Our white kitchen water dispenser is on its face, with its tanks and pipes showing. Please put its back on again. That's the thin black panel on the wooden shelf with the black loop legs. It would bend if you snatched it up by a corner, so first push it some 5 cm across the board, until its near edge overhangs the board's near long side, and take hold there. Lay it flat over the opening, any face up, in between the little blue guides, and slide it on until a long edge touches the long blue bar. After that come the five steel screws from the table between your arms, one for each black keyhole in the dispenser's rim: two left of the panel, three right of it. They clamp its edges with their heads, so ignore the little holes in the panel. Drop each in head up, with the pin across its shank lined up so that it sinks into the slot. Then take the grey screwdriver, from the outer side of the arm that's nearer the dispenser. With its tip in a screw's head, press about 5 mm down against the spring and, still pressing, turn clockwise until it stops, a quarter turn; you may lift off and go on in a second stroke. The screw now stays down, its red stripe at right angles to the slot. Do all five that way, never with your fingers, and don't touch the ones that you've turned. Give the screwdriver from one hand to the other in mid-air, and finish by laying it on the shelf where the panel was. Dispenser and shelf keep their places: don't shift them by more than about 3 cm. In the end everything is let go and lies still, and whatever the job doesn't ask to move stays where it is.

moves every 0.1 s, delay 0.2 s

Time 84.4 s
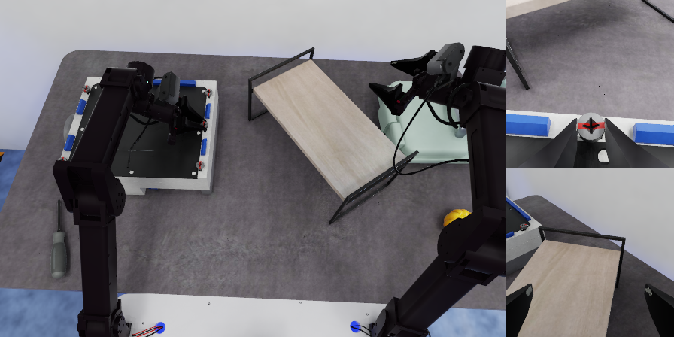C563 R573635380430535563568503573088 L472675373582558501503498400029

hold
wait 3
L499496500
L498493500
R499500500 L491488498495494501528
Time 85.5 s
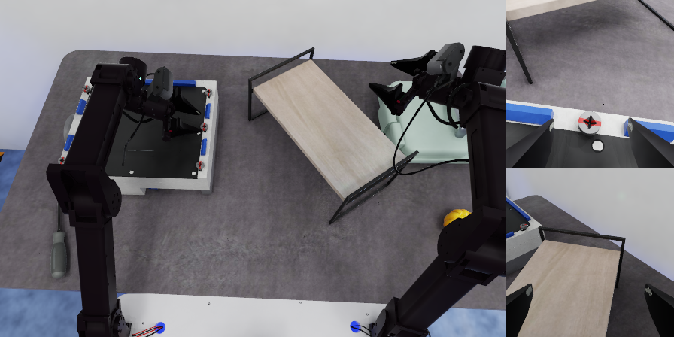C563 R573635380430535562567503574088 L467669372580560505515488402058

R455508493503482505500 L460498484464460506500
R447509492503480505500 L459502484464457505500
R444509491504479506500 L459503484464456504500
R443508490504478506500 L460504482466455503500
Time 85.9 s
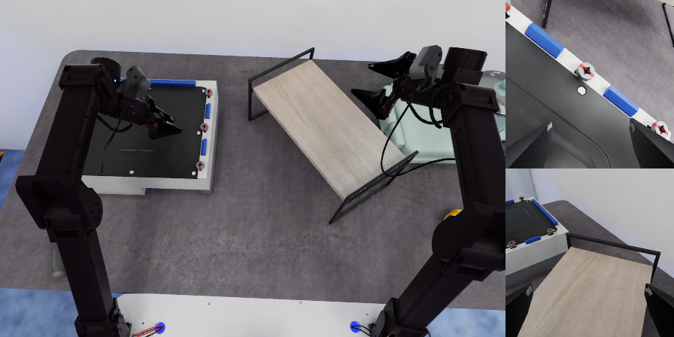C563 R557638378417529548551504586088 L453667365571570512557454432058

R444509490503478507500 L460505481467455503500
R445508490503479507500 L461505480468454503500
R445507490503479508500 L461506479469452502500
R451505492503481507500 L461507476470451501500
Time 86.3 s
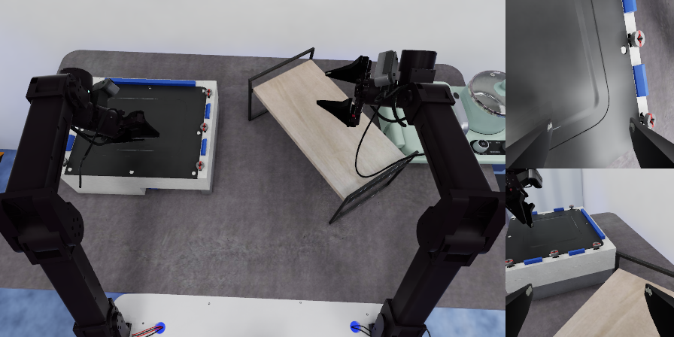C563 R536642374405521524526505596088 L438668357559579517580441495058

R457505492502483506500 L461507476472451501500
R471504494502488504500 L462508476474450501500
R486502496501494503500 L476505485484468502500
R497500498 L489502495493485502500
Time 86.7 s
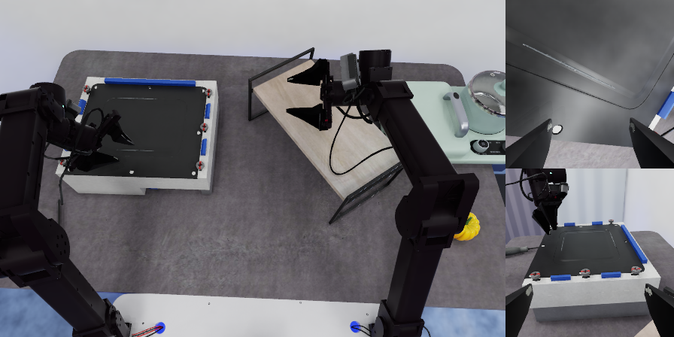C563 R519644371401513504505503600088 L424670347547586519563452561058

L498502501498496501500
R501498499 L499502501
R501498498 L499502501
R501498498 L499502501
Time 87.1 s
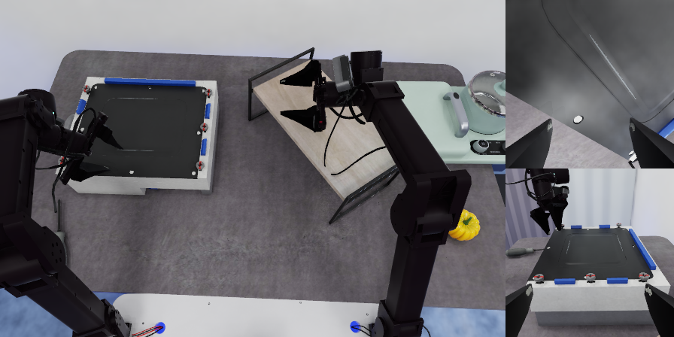C563 R518645371401512503503502600088 L422670346544587520555456571058

L499502501
hold
hold
hold
